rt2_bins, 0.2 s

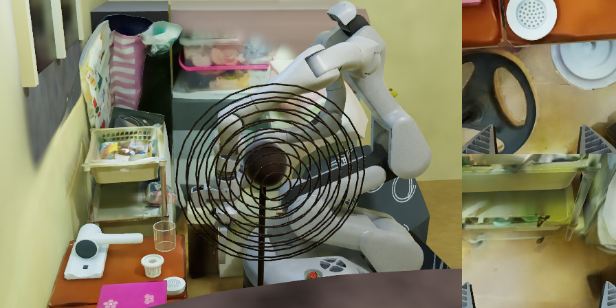R 437 -218 -297, 51 2 -86, 0 -100 -2, 119. L 486 413 -81, 5 -1 -100, -11 -99 0, 78. Base. Camera 665 1818 742, -14 -93 -34, -99 15 0

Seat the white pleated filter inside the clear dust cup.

0 128 128 128 128 128 128 2 128 128 128 128 128 128 87 135 126 127
